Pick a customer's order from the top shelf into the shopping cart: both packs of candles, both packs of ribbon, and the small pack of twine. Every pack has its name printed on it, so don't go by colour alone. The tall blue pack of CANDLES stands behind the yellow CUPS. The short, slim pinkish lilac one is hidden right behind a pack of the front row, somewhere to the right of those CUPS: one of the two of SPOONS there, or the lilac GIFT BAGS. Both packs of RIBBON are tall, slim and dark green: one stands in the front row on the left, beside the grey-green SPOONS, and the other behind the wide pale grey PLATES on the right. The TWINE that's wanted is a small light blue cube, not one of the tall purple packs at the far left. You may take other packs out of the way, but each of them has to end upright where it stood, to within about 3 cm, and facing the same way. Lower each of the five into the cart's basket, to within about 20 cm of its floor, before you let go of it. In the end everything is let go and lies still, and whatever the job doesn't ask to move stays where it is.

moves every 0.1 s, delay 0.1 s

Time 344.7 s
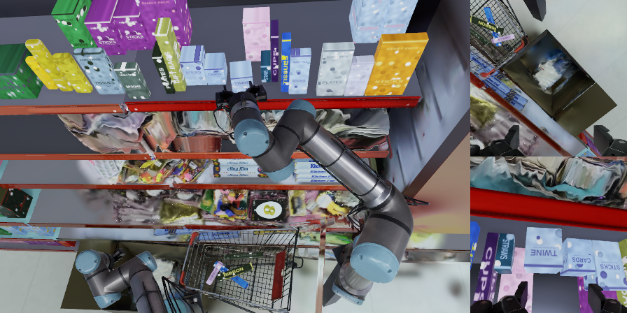C560 R483700421486542590401498485072 L338856329482597519426499433087

R503516515498504500515
R503515514498504500508
R502514513499504500500
R502513512499503500500
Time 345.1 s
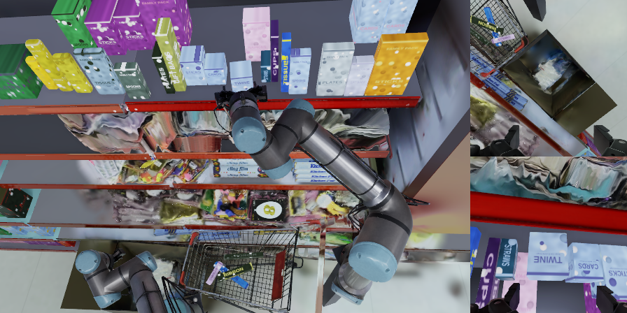C560 R484704425489543589401499488087 L338856329482597519426499433087

R502512512499503499500
R502511511
R502509510499503499500
R501507508
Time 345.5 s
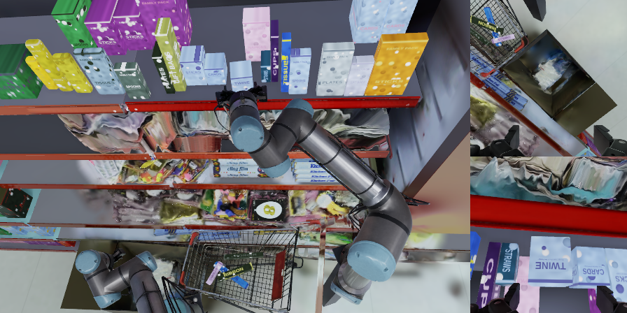C560 R485707427491544589400499490087 L338856329482597519426499433087

R501506507
R501506506
R501506506
R501506506499502500500
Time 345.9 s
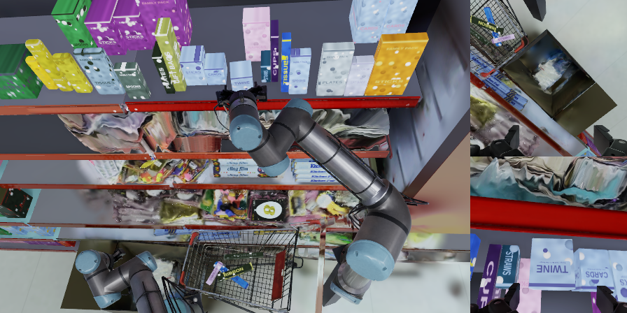C560 R485708428492544589400499492087 L338856329482597519426499433087

R501506506
R501505505
R501506505
R501505505
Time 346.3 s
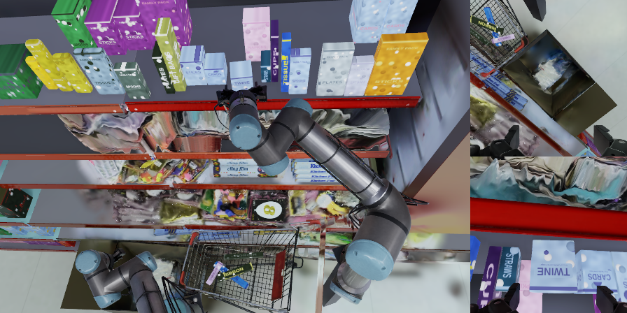C560 R485709430493545589400499493087 L338856329482597519426499433087

R501505505
R501504504
R501503504500501500500
R501503504
